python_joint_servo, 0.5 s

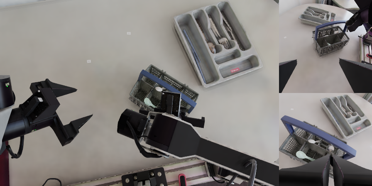R joints 58 92 83 -88 35 78, 229 -133 233, 45 -40 -80, -37 -90 24, 4. L joints -12 76 78 -62 36 44, 273 125 293, 28 -65 -70, -92 -40 1, 87. Camera 151 -11 761, 25 -5 -97, -19 -98 0
right.servo_j([1.017, 1.599, 1.456, -1.528, 0.613, 1.359])
right.gripper.move(0.004)
left.servo_j([-0.211, 1.330, 1.360, -1.089, 0.626, 0.765])
left.gripper.move(0.087)

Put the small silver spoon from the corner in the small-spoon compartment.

right.servo_j([1.042, 1.443, 1.339, -1.591, 0.577, 1.276])
right.gripper.move(0.000)
